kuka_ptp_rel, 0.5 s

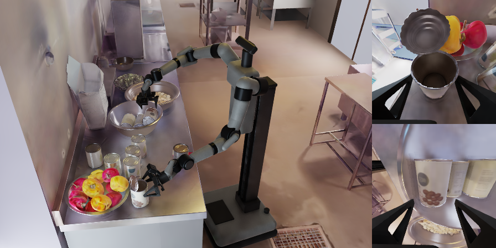R joints -49 53 -47 -96 -12 49 -83, 479 -297 167, -8 5 -100, 91 -39 -9, 89. L joints -14 8 11 -71 4 16 -12, 676 305 86, 93 -1 -38, -1 -100 0, 90. Camera 895 1488 1280, -29 -77 -56, -94 35 0

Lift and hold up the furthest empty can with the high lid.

R: PTP_REL {A1 -7.17, A2 1.20, A3 -1.57, A4 -3.48, A5 5.08, A6 3.65, A7 0.92}
R: GRIP(90.0)
L: PTP_REL {A1 -7.90, A2 -2.69, A3 2.32, A4 14.90, A5 -2.98, A6 -6.75, A7 -1.24}
